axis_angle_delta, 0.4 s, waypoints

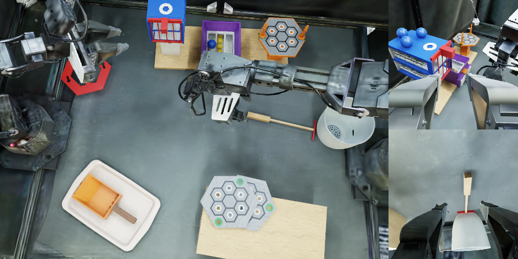R 101 -88 79, -7 -47 -88, 98 -19 3, 42. L 154 210 271, 49 -81 -33, -85 -53 2, 29. Camera -225 24 916, 29 2 -96, 10 -99 1

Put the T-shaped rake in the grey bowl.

right position: 1.1 0.7 -0.6; rotation: 0.05 0.29 0.96 4.6; gripper: 4.2
left position: -0.3 0.3 -0.2; rotation: -0.59 -0.72 -0.37 3.7; gripper: 3.0
